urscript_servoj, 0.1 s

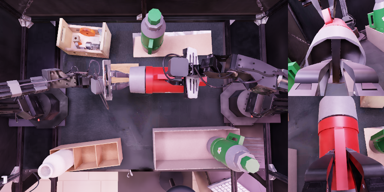R joints -17 -19 22 14 48 -24, 91 -83 269, 2 65 -76, 100 -1 1, 14. L joints 25 -4 55 36 -51 -3, 97 44 197, 0 -100 -6, -94 3 -34, 13. Camera -13 -3 857, 7 0 -100, -2 -100 0
servoj([-0.3042, -0.3265, 0.3808, 0.2505, 0.8387, -0.4215]) # right
rq_move(191) # right
servoj([0.4373, -0.0780, 0.9586, 0.6250, -0.8918, -0.0568]) # left
rq_move(199) # left

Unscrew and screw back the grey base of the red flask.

servoj([-0.3041, -0.3267, 0.3808, 0.2502, 0.8386, -0.4204]) # right
rq_move(255) # right
servoj([0.4075, -0.0946, 0.9672, 0.5775, -0.8806, 0.1591]) # left
rq_move(255) # left
